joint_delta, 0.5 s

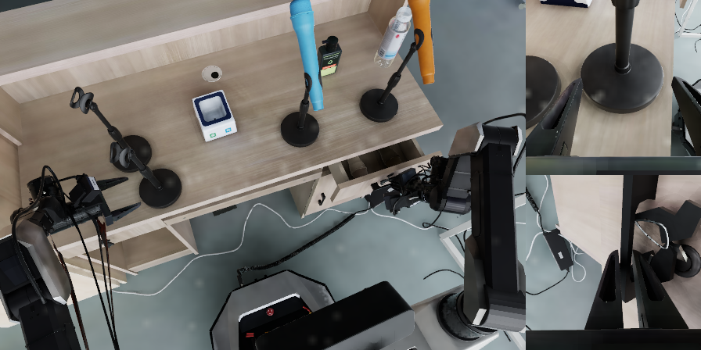R joints -32 167 -43 -71 30 -115, 333 -468 -90, 60 16 -78, 79 -1 61, 10. L joints 6 170 -131 30 -72 76, 519 237 73, 17 -93 -32, -98 -18 0, 74. Camera 126 37 879, 36 -14 -92, -37 -93 0

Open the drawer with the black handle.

R375497621574542339490 L500500500500500500501
